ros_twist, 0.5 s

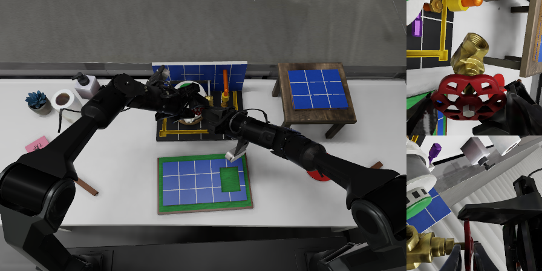R 364 -12 200, 53 79 -29, -55 59 60, 8. L 382 14 197, 19 -73 -66, 8 -66 75, 53. Camera 3 5 849, 42 -1 -91, -2 -100 0

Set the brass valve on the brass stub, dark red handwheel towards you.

right_twist: {linear: {x: 0.000, y: 0.001, z: -0.001}, angular: {x: 0.00, y: 0.00, z: 0.00}}
right_gripper: {position: 0.020}
left_twist: {linear: {x: 0.002, y: -0.001, z: -0.002}, angular: {x: 0.01, y: 0.00, z: 0.00}}
left_gripper: {position: 0.012}
